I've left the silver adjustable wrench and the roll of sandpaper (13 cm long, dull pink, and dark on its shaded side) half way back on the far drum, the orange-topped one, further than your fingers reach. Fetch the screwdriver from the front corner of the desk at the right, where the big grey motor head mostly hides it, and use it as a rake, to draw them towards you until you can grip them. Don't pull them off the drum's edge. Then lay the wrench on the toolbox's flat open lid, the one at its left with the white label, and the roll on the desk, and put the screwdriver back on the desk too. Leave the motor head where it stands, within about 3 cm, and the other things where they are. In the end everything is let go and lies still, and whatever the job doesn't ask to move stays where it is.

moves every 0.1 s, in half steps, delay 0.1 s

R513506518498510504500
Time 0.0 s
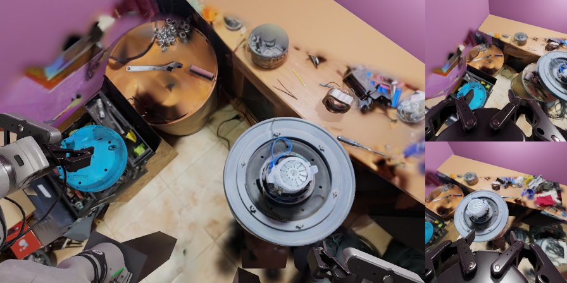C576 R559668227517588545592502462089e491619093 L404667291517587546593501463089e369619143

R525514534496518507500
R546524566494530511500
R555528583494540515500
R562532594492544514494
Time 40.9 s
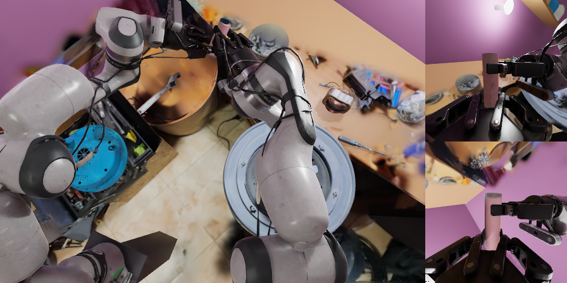C576 R493690386453507588422450463037e525641224 L491704378590543499512473404038e396633272

L498500499500502500521
L493500505500498500513
R513500480 L477492505
R526498457 L461484504
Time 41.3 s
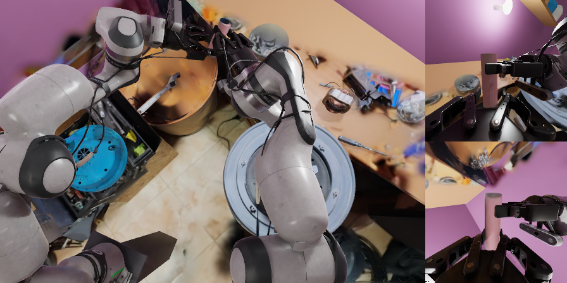C576 R493690386454508588422450463037e526640223 L490704378590543498511473404059e395632272

R560502433495492488490 L432476503
R582508422488484475490 L412476502
R597516423483480468490 L396498506497498510500
R597524428481478464490 L395520508496494520500
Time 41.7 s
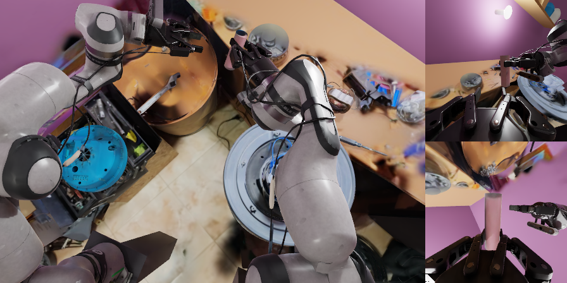C576 R508691373450518585418459461037e532629215 L476700379590544499512473405059e390628270

R599528432479478463490 L402536512495490525500
R601526433480478462490 L402540512496488523500
R603524433482478463490 L398546515496490523500
R605526434479478463490 L398544515496490523500
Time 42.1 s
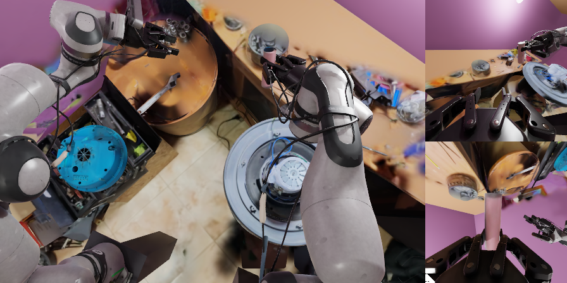C576 R530696360447543573415478452037e536622208 L455707381581558503523473407059e386624268

R607526438479478463490 L400544516496490523500
R609522444480480462490 L403546515495490525500
R611522447480480462490 L409558512495490525500
R612522450480480462490 L416568515497488526500
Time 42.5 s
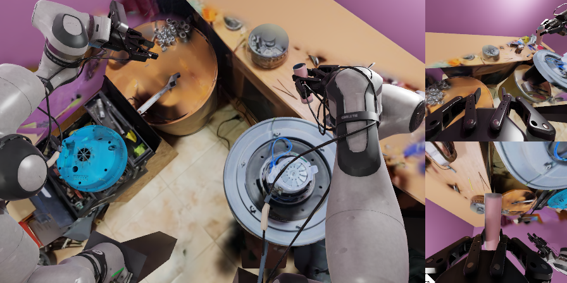C576 R554701347453566558420495441037e538620206 L434717384570571506534475409059e384625268

R615522454480480462490 L433588513496488528500
R617522457480482462490 L446596511496488528500
R618520460480482462490 L462602511497488526500
R620518461480480462490 L470604509497488526500
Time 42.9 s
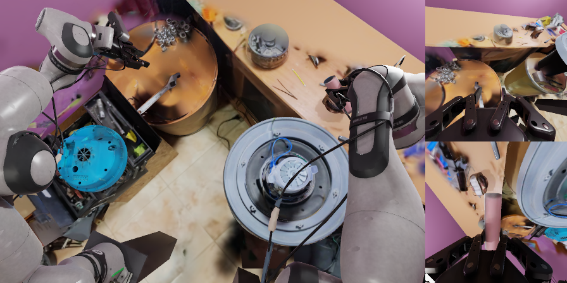C576 R580705338468585542430509430037e542624208 L421735386554583509546480413059e386629271

R622518462480480462490 L477606508495490525500
R623518463480482462490 L481604510496490523500
R615528465481482460490 L478606511496490523500
R608538466481480460490 L476606510498490524500
